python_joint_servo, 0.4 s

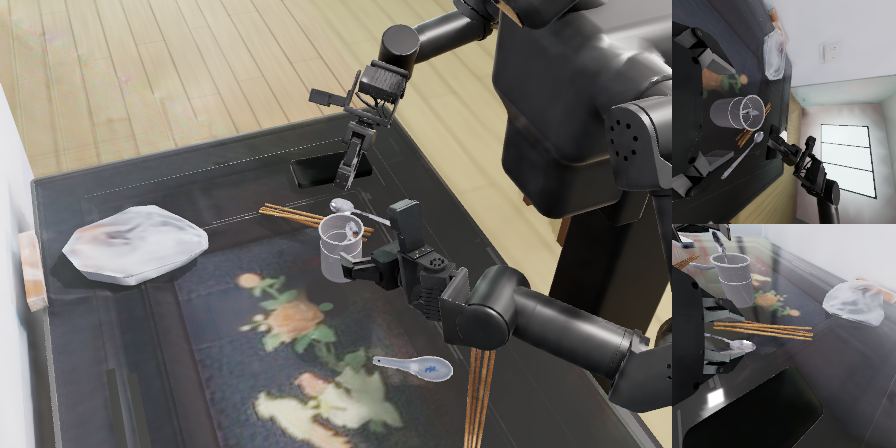R joints 51 -37 -26 -129 -110 41 -31, 257 -291 63, 51 36 -78, -40 -70 -59, 48. L joints 0 39 -41 -122 18 19 -28, 307 -46 127, 22 -93 -31, -97 -23 0, 107. Camera 666 810 1033, -25 -69 -68, -94 34 0
right.servo_j([0.893, -0.640, -0.451, -2.251, -1.921, 0.715, -0.545])
right.gripper.move(0.048)
left.servo_j([0.002, 0.682, -0.709, -2.132, 0.318, 0.326, -0.494])
left.gripper.move(0.107)

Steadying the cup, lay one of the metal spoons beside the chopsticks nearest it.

right.servo_j([0.988, -0.644, -0.605, -2.351, -2.060, 0.742, -0.612])
right.gripper.move(0.088)
left.gripper.move(0.106)
